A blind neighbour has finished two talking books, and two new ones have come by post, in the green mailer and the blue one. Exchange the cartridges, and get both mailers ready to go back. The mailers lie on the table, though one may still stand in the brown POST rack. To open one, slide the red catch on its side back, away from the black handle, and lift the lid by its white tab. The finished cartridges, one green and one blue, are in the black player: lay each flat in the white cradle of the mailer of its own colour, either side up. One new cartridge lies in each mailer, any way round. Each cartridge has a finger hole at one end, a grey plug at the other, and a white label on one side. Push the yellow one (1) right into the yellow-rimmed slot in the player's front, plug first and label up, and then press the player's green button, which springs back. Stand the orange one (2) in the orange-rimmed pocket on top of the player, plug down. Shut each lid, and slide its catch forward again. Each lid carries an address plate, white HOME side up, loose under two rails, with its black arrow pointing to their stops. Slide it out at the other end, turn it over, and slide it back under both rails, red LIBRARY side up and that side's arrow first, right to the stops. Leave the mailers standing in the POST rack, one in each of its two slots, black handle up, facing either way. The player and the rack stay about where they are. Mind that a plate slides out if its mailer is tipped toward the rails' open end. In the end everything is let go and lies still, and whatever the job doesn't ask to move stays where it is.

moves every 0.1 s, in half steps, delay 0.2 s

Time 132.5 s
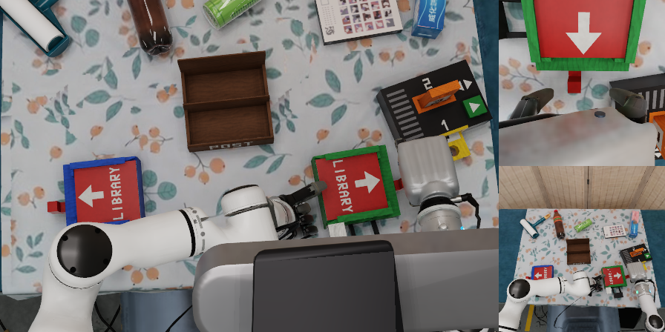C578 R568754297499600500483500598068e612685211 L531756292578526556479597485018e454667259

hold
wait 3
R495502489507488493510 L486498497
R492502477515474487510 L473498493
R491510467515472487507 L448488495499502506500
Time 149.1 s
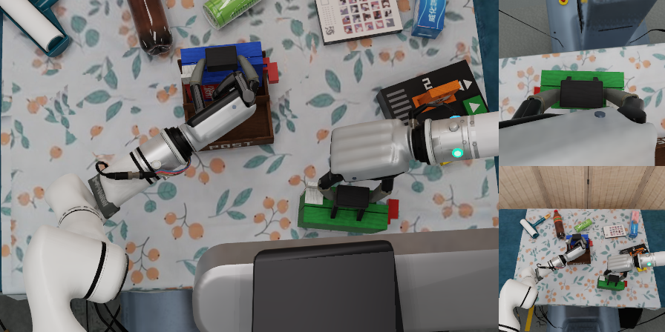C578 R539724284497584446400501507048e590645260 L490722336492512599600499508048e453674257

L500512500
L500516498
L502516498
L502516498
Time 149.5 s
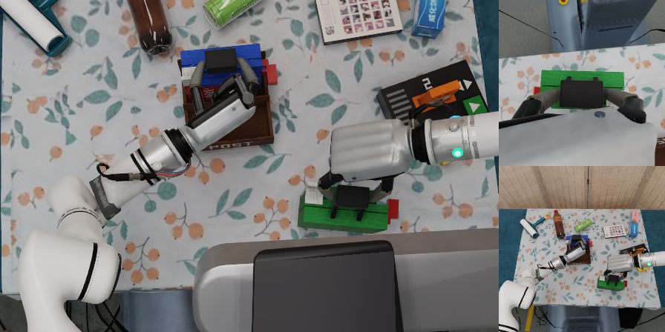C578 R539724284497584446400501507048e590645260 L490724336492511599600499508048e451676256

L502510496
L500506498
L500506498
L502504498
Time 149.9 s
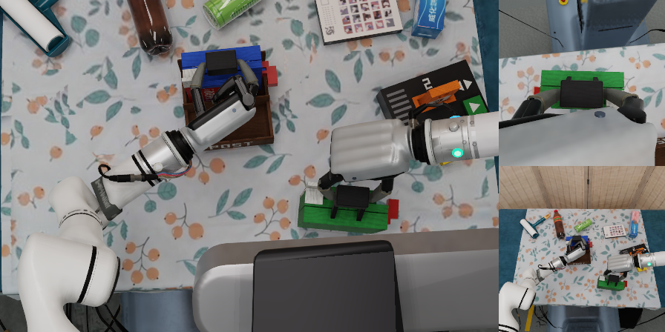C578 R539724284497584446400501507048e590645260 L490726336492512599600499508048e451678255

L502504498
L500504498
hold
hold
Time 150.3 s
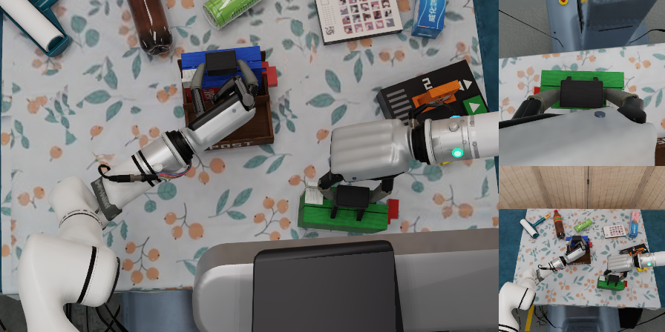C578 R539724284497584446400501507048e590646260 L490727336492512599600499508048e451678255

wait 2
R500514502492502501490 L500500500500500500539
R502528502486502503490 L500500500500500500539
R502530500492500501490 L500500500500500500528
R502520498 L500502500500500500507
R502508500498500500539 L502484476
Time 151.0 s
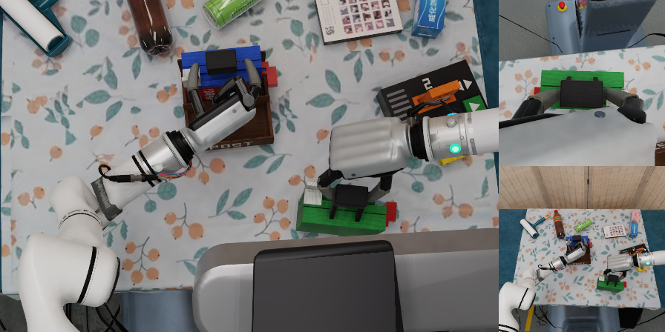C578 R539728284495581441400500508048e589652261 L490726336492512599600499508075e451677256

R502504500498502498539 L503468450
R502504498500500498527 L506470462
R502504500500500498507 L502478478
R502504500 L496480476e501468510
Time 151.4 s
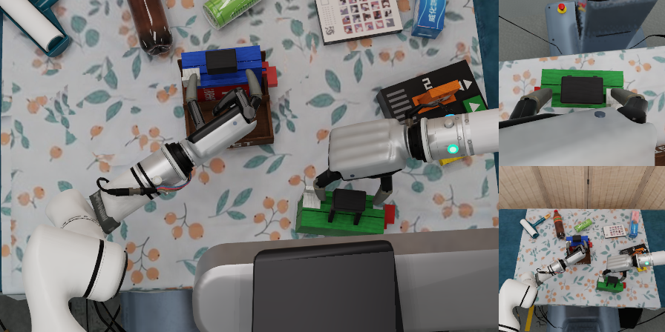C578 R538728284495581441400500508074e588653261 L491722329493512599600499508076e454671257

R502504500516502498500 L484482480494498497500e489466511
R502502498533502495500 L469488489488496497500
R502494496530504497500 L448490495486496499500
R502494498524504496500 L434492494484498498500
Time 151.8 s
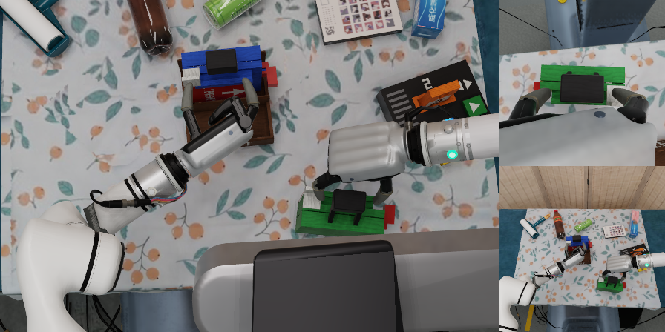C578 R538729284497586449400500507075e590649260 L488720326491515599600499509076e453667259

R502496496522504496500 L428492495484496498500
R500496498524504498500 L430494495482496498500
R502498496522504498500 L428492495482496498500
R502498496522504498500 L428492495484496500500
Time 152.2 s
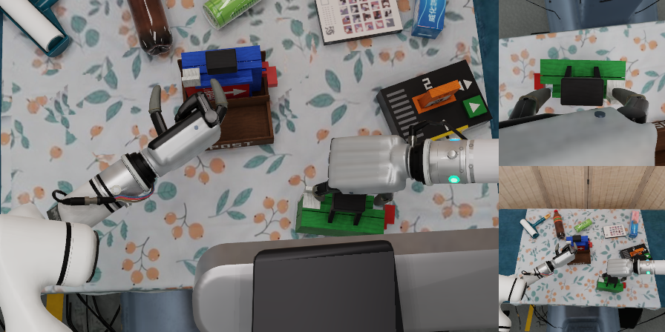C578 R538728284498595468400501508075e596639255 L475718324489527596599498511076e448661260

R500496496522504496500 L430494493484496500500
R500496496522504496500 L430494493484496498500
R502498498520504498500 L434494496484496498500
R502500498512504499500 L458494498490496501500
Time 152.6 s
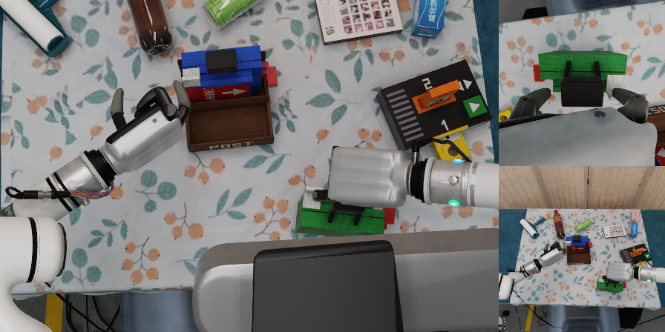C578 R538727283500599488400501510075e601634249 L460717323487541590599498515076e440655261

R502500498510502499500 L466494499494498501500
R500498498512502499500 L468498495492498499500e470484495
R500500496510502499500 L466498497494498499500e470484495
R500500496508502499500 L474498498492498499500
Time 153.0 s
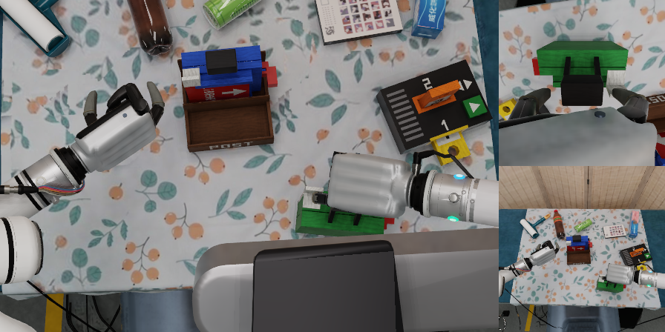C578 R538727283500600497401500511075e603633246 L452716323486546587599499517076e436652260

R502500498508502499500 L478498500
R502500498506502499500 L482498500496500500500
R502500498504500498500 L484500498
R500500500504500500500 L484500498496498502500
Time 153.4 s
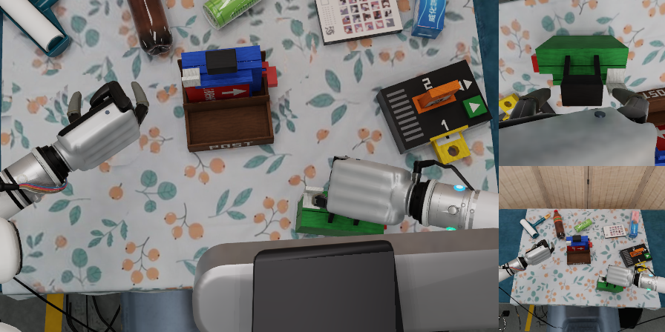C578 R538727283501600504401500511075e605633244 L447716322485550585598499518076e431650259

R500500500504500500500e511506489 L486500499
R500500496518502498500 L494500499
R501500494533502495500
R501498490532504497500
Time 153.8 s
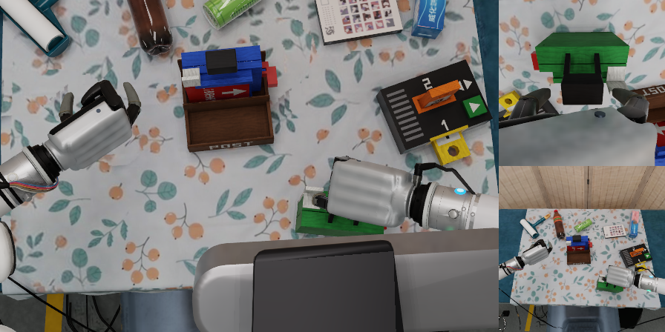C578 R539727283502599511401500511075e607634241 L445716322484552584598499519076e430650259

R501498494532506499500
R499500492516504502500
R499502492
hold
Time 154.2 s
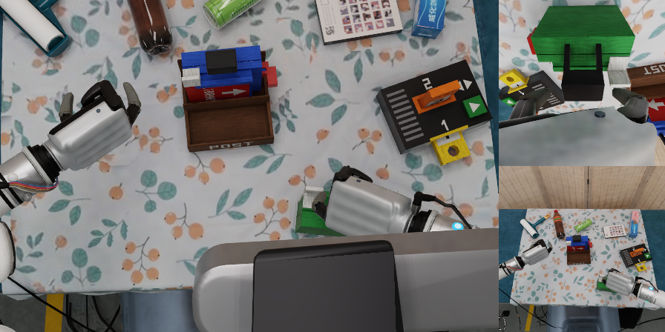C578 R539726282504594535401500513075e614639233 L445716322484552584598500519076e430649259

hold
R498510504
R497518506
R499514506500500498460
R500506502500500498460
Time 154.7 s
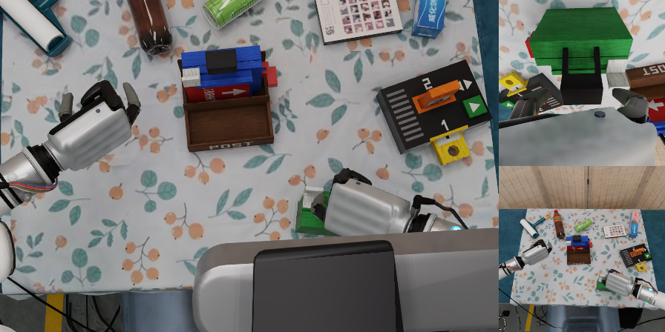C578 R538727282504594534401499513075e615640232 L445716322484552584598500519076e430649259

R500502500500500500460
R500502500500500500460
R500500500500500500460
R500500500500500500460
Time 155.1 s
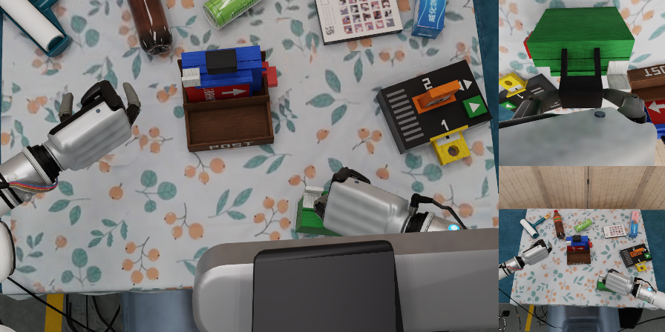C578 R538729283504594535401500513048e615641233 L445716322484552584598500519076e430649259

R498482500
R498462500
R478456522
R460462542
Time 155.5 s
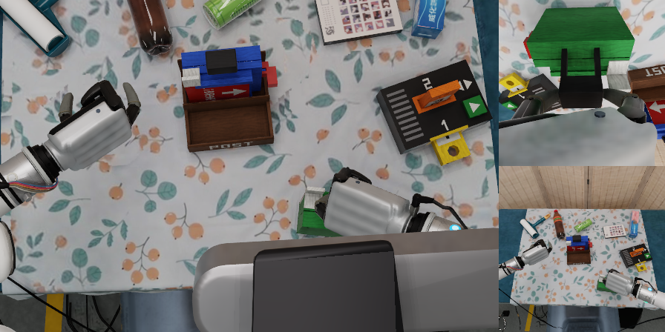C578 R539726283505594534401500514048e614640234 L445716322484552584598500519076e430649259

R460470538
R462472539
R457472546
R451466552
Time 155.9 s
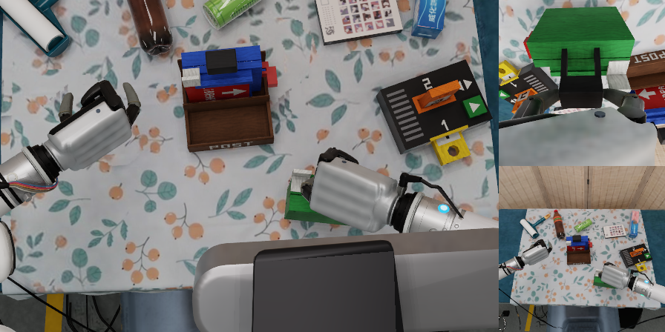C578 R532720289505594534401500514048e611636237 L445716322484552584598500519076e430649259

R469478531
R471478531
R462476543500498500490
R449466551
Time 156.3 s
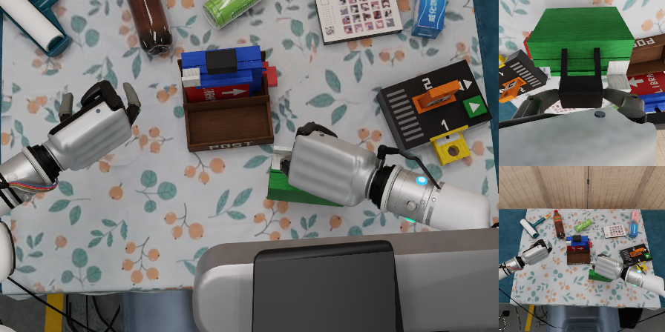C578 R525716297505594534401500514048e607635242 L445716322484552584598500519076e430649259

R469478531
R469480531
R458478542502498500490
R447470549
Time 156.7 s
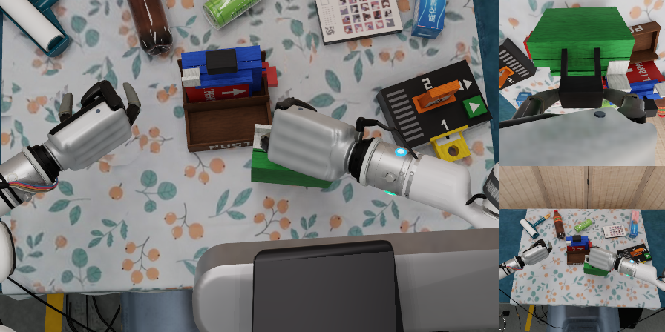C578 R518712304504594534401500513048e601633248 L445716322484552584598500519076e430649259

R444488543502490498490
R438502538502484498490
R441506533504484500490
R458502520502488500490
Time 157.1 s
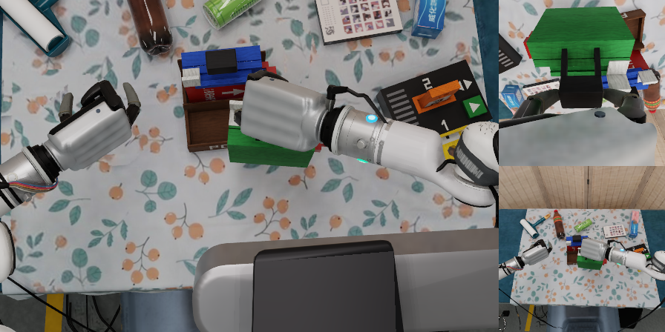C578 R508709313503594534400500509048e593633255 L445716322484552584598500519076e430649259

R467504513502490500490
R466506515502490500490e472518519
R469506513500490502490
R473502511504492500490
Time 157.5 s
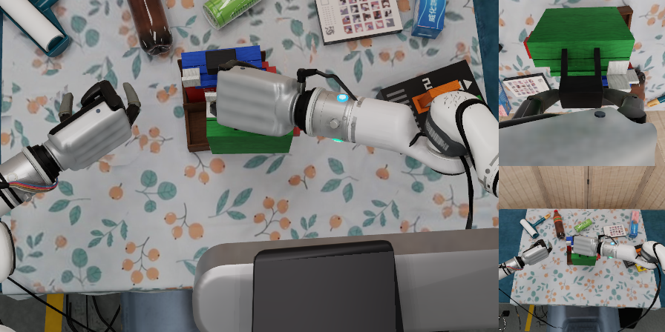C578 R499711317501594534400500501048e584635261 L445716322484552584598500519076e430649259

R477502508502494500490
R481502506
R485500507502496500490
R485500507502494500490
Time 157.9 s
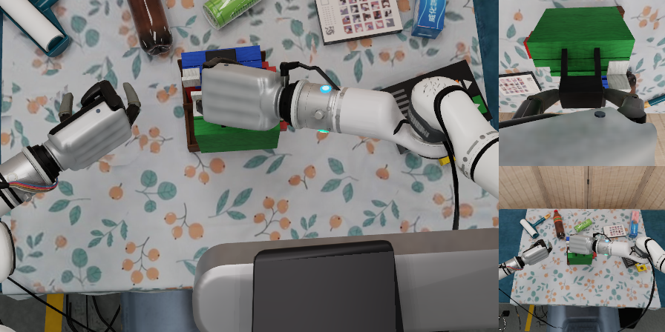C578 R495713319499594534400500496048e579638264 L445716322484552584598500519076e430649259

R485500507
R485500507500496502490
R490498503
R496496502
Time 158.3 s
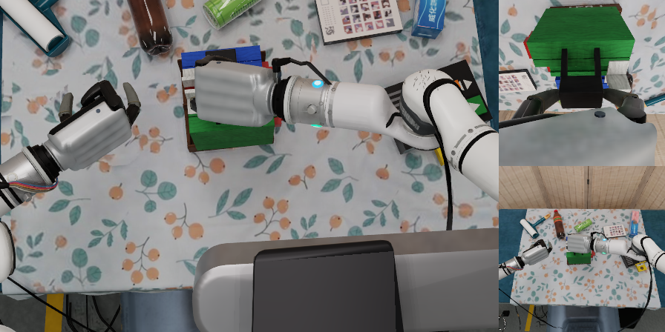C578 R492714320498594534400500494048e576640265 L445716322484552584598500519076e430649259

R498496500
R498496502
R498496502
R498494502
R498496500
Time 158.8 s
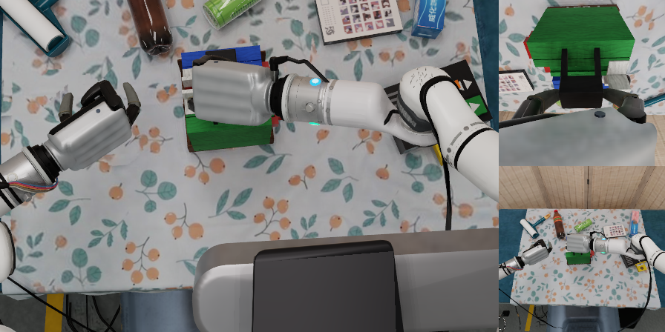C578 R492714321497594534400500493048e575641266 L445716322484552584598500519076e430649259

hold
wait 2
R499500506
R497504510
R499506512
